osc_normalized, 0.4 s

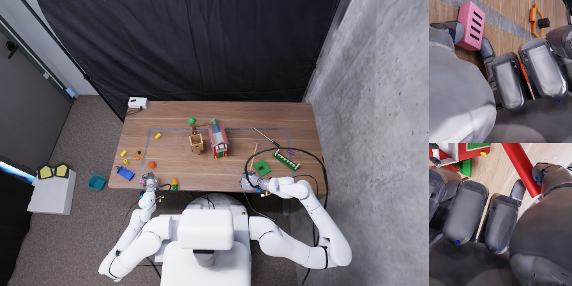R 277 -193 236, 51 -11 -85, -34 -94 -8, 13, tips -52 -151 231, -51 -173 232, -28 -145 135, -6 -146 132, 13 -153 122. L 346 459 13, 22 84 -50, 97 -22 7, 20, tips -67 153 215, -69 184 218, -37 152 123, -16 154 122, 3 162 113. Camera -103 -32 1455, 46 2 -89, 1 -100 -2

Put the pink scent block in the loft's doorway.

[0.000, 0.000, 0.000, 0.000, 0.000, 0.000, 0.88, 0.000, 0.000, 0.000, 0.000, 0.000, 0.000, 0.000, 0.000, 0.000, 0.000, 0.000, 0.000, 0.000, 0.000, 0.000, 0.006, -0.026, 0.143, 0.003, -0.005, 0.000, 1.00, 0.000, 0.000, 0.000, 0.000, 0.000, 0.000, 0.000, 0.000, 0.000, 0.000, 0.000, 0.000, 0.000, 0.000, 0.000]
